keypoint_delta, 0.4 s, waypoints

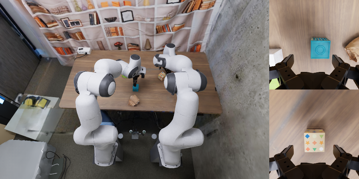R 273 1095 841, 0 100 0, 62 0 -78, 85. L 2 1095 723, 0 100 0, -7 0 -100, 83. Camera 1197, 0 86 50, 100 0 0

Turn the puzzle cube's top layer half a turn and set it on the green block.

R500500500 L503500479502500505502500496
